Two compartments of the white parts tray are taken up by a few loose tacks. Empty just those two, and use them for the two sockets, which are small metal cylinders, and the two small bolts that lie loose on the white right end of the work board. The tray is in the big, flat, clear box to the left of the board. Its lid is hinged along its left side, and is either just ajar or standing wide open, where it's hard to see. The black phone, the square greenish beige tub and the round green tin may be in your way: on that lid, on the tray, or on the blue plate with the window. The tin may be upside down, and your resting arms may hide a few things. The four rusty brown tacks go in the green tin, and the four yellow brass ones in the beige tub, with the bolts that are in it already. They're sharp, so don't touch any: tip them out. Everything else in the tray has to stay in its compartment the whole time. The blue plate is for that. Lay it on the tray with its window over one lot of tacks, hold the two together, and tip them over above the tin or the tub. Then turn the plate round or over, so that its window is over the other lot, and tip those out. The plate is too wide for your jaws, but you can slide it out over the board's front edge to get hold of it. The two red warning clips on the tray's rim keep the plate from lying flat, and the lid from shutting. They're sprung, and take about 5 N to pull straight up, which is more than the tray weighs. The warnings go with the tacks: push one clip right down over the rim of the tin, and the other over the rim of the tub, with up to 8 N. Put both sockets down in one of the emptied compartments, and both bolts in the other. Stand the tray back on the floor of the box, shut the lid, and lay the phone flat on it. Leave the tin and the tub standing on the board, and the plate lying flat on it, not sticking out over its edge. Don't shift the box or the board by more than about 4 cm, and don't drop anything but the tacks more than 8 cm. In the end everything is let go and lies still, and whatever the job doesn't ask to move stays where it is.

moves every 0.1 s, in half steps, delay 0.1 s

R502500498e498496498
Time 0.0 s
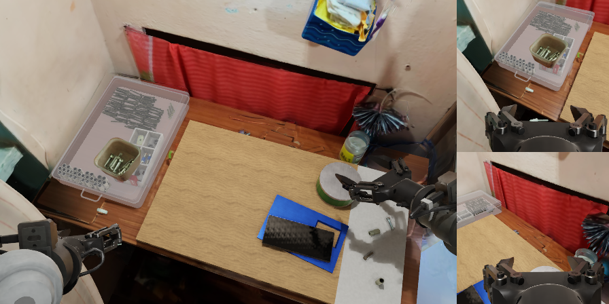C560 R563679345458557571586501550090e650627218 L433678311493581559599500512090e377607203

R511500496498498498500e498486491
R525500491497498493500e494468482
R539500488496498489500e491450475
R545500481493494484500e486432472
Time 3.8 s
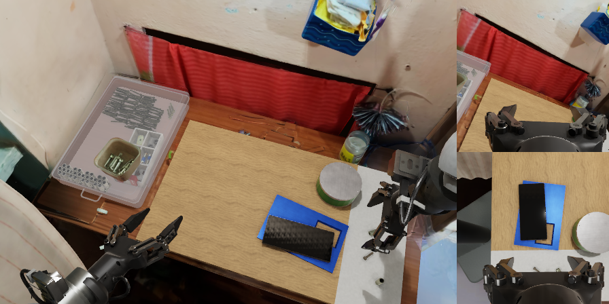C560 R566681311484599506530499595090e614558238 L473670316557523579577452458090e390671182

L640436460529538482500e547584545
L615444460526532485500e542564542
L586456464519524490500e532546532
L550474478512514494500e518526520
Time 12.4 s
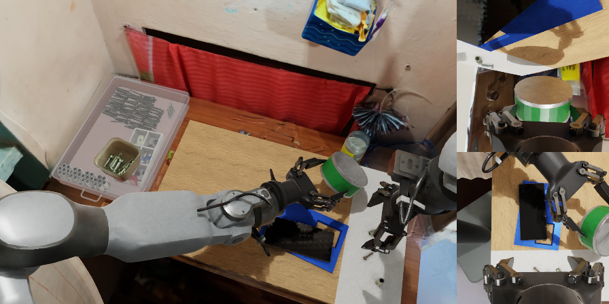C560 R566681311484599506530499595090e614558238 L561693347584532544454500589087e426625287

L440488513500488484490e430558466
L406490516501482478490e404582444
L373492519501474476490e389596418
L343498516503468478490e383600390
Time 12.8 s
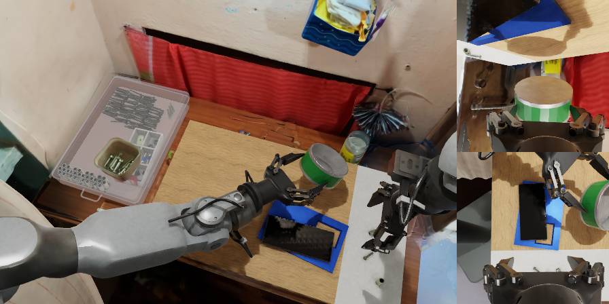C560 R566681311484599506530499595090e614558238 L545690351582521553445505584087e412636277

L320504509506466481490e387592364
L306514498507464487490e401576349
L305518483507464495490e417554342
L320518470508468502490e433532350
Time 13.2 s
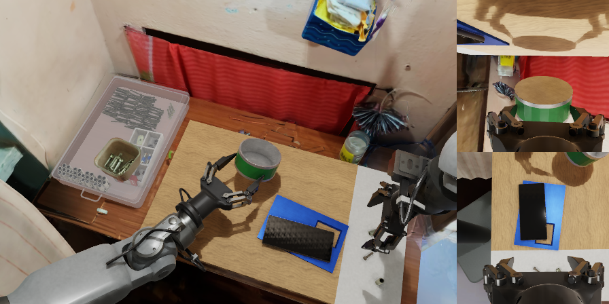C560 R566681311484599506530499595090e614558238 L506692353568509573426507567087e390652251

L348516464507474506490e453514371
L387512464505480507490e469502401
L436504475503488505490e484498441
L482498488e495500478
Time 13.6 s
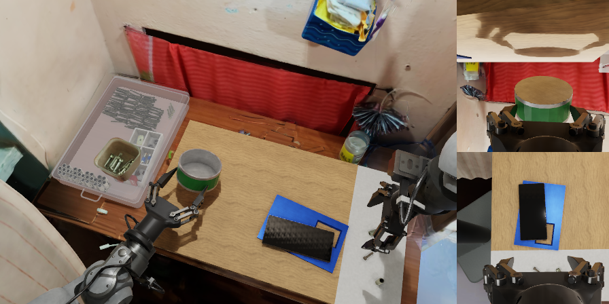C560 R566681311484599506530499595090e614558238 L477695347553509584415501553087e381655227

L501498496
L502500498
L502500498
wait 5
L502508498
L502516498
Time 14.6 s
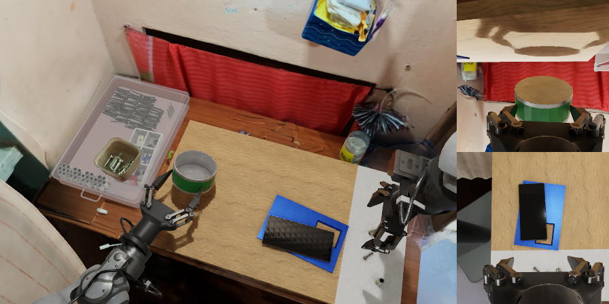C560 R566681311484599506530499595090e614558238 L476694346552508585415500552087e380655224

L500520500
L500524500
L500524500
L500524498
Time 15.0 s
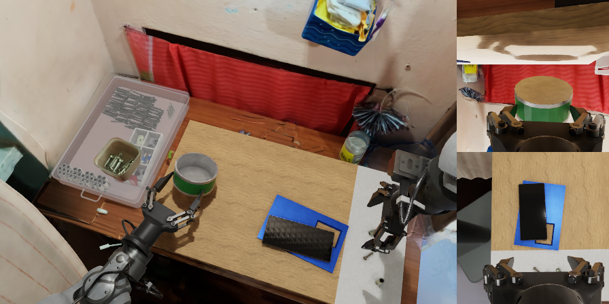C560 R566681311484599506530499595090e614558238 L476697346552508585415500553087e381657225

L498522500
L500522500
L500522500
L500522500500502500490e507520495
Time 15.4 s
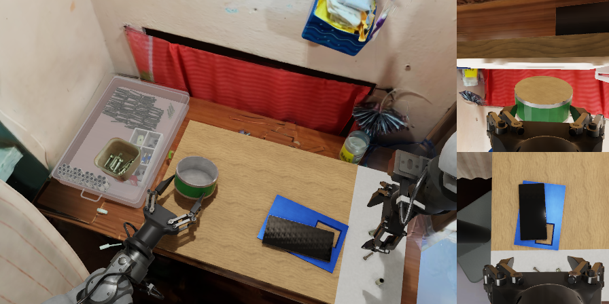C560 R566681311484599506530499595090e614558238 L476701346553508585415500553087e381658226

L498524500e508522494
L496522501
L500520502
L502518500
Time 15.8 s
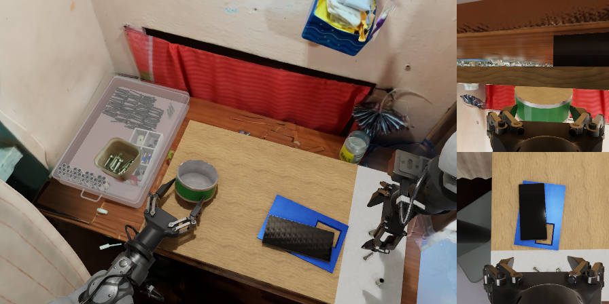C560 R566681311484599506530499595090e614558238 L476705346553507584415500553087e382661225

L500522500
L498520500
L498522498e506516493
L498522498e506518491
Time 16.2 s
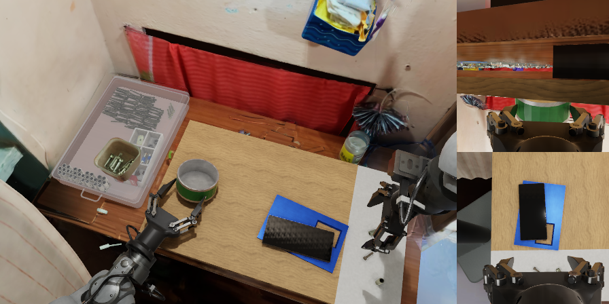C560 R566681311484599506530499595090e614558238 L476706346553506584415500553086e383663226

L500522498
L500520500
L500520498
L498516498
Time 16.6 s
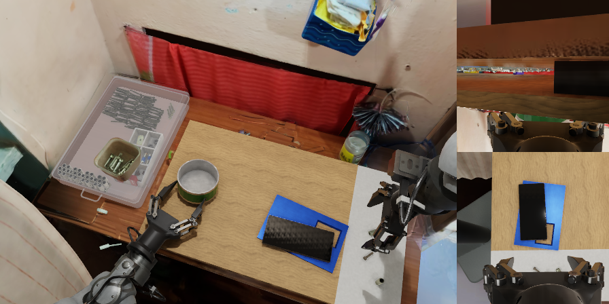C560 R566681311484599506530499595090e614558238 L477709346553507584415500553085e384665225

L498512498
L498510498e503510495
L498510498e503510495
L498510498
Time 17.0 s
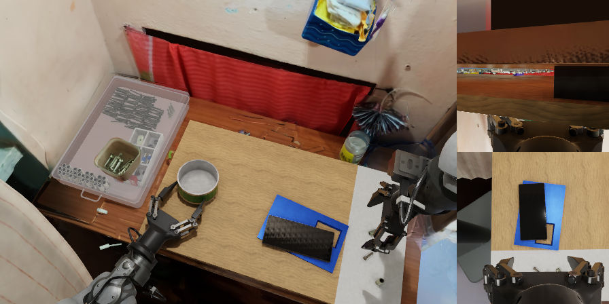C560 R566681311484599506530499595090e614558238 L477709346553507584415500553085e384666224

L500510500
L500508500
L500506500
L500506498
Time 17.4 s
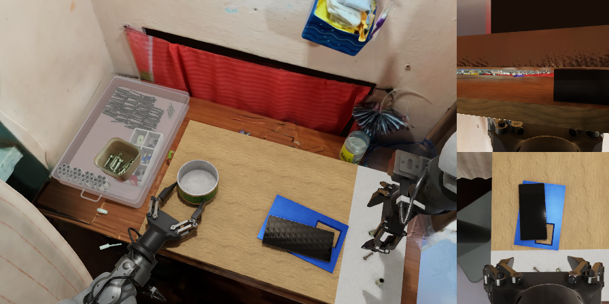C560 R566681311484599506530499595090e614558238 L477710346553507584415500553085e384666224

L500506498
L500506500
L500504500
L500504500
L500504498
L500504498
L500504500
L500504500
L500504498
L500504498
L500504500
L500504500
L500504498
L500504498
L500504500
L500504500
L500504498
L500504498500500500514
L500504500500500500505
L498504500
L500504500
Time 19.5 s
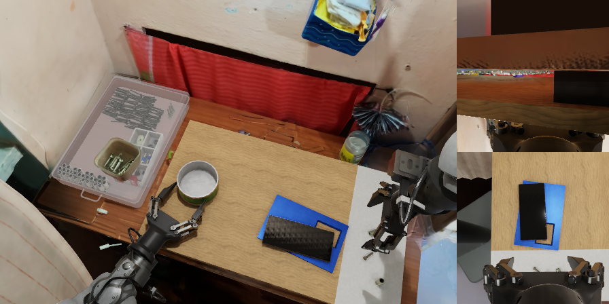C560 R566681311484599506530499595090e614558238 L477710346553507584415500553088e384666224

L500504500
L500504500
L500504500
L492500490
L486496479
L483474467
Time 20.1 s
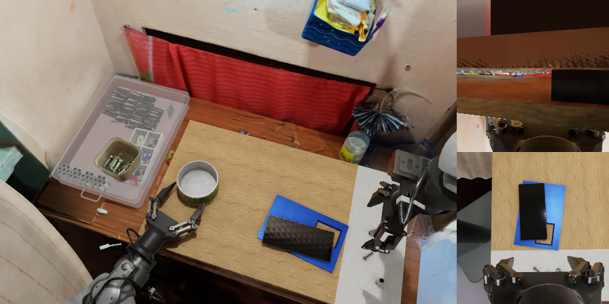C560 R566681311484599506530499595090e614558238 L475710345553507585415500553088e384665223

L482454461
L491464475
L500484492
L502498498
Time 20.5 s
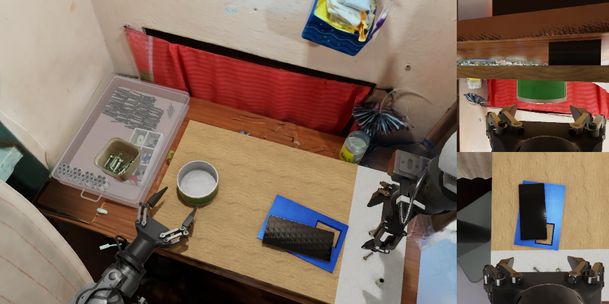C560 R566681311484599506530499595090e614558238 L472704340553507584415500553088e381660217

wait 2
L500496502e500496502
L498488510500500502500e496488507
L494474519499500506500e493478513
L488460528498500508500e491466514
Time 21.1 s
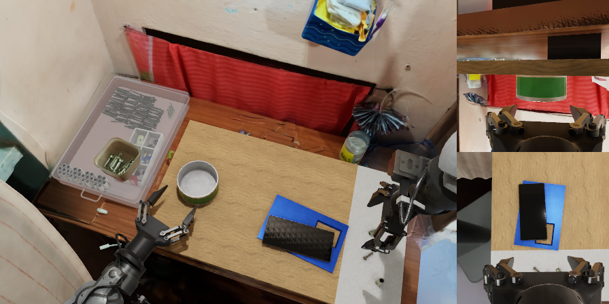C560 R566681311484599506530499595090e614558238 L472703341553508584415499553088e380659218

L484448533498500508500e488454518
L482440537498500510500e487446520
L480430536497500512500e486438515
L476422534495500513500e488432510
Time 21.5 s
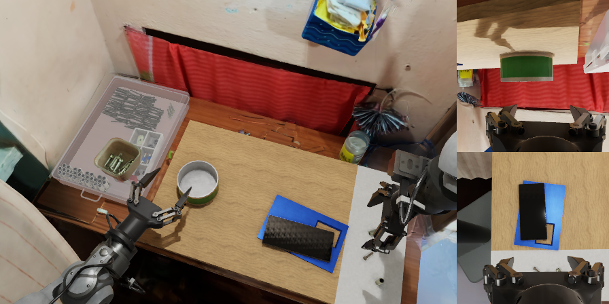C560 R566681311484599506530499595090e614558238 L468693348552514584415495553088e378649221

L475418529495500513500e489428504
L474412523495498511500e490426498
L472414516495498511500e494428492
L474414508495498511500e495432485
